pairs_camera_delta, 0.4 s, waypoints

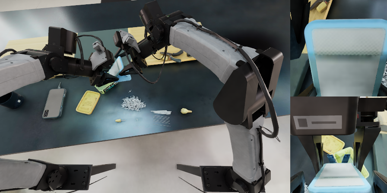R -92 -120 472, -85 41 33, -30 -89 34, 78. L -126 -96 509, 72 0 69, 32 89 -33, 59. Camera 518, -1 -44 -90

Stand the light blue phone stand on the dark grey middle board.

R: position x=+31 y=-11 z=-11 rotation rx=-0.2 ry=+0.1 rz=+0.2 grip=+1 | L: position x=+3 y=-2 z=-5 rotation rx=+0.8 ry=+1.6 rz=-0.3 grip=-40
